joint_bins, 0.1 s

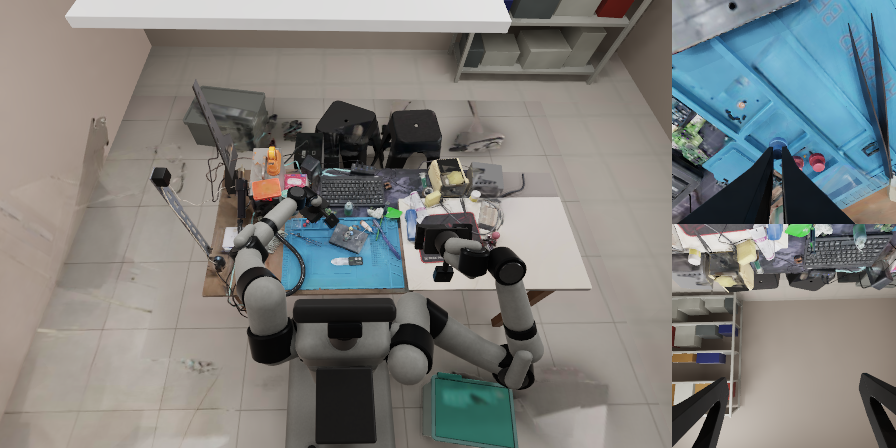R joints 36 70 116 -142 23 -69 -89, 274 -253 421, 78 -1 -62, 1 100 -1, 89. L joints -46 17 -50 -62 -43 -14 -75, 535 87 37, 0 1 -100, -72 69 1, 6. Camera -186 15 1228, 51 -1 -86, -1 -100 0

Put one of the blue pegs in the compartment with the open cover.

128 128 128 128 128 128 128 252 129 126 129 131 126 127 129 13
